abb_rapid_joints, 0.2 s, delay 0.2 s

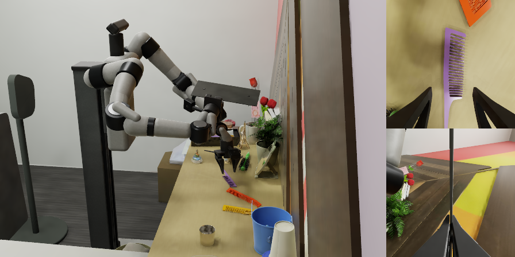R joints -14 64 -8 -98 -16 -76 4, 428 -197 395, 22 95 22, 8 -24 97, 2. L joints -43 -4 -62 -64 12 64 -29, 472 -87 43, 9 -18 -98, -93 -37 -2, 50. Camera 497 -1751 841, -10 93 -34, 99 11 0
T_ROB_R: MoveAbsJ [-14.0,64.3,-7.7,-97.8,-15.7,-76.1,4.1], vmax, fine, tool0;
T_ROB_R: g_MoveTo 2.3;
T_ROB_L: MoveAbsJ [-42.8,-4.0,-61.9,-63.7,12.0,63.7,-29.1], vmax, fine, tool0;
T_ROB_L: g_MoveTo 50.0;

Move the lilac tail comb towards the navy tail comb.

T_ROB_R: g_MoveTo 0.0;
T_ROB_L: MoveAbsJ [-40.0,-7.2,-61.4,-56.6,8.3,58.6,-29.7], vmax, fine, tool0;
T_ROB_L: g_MoveTo 51.5;
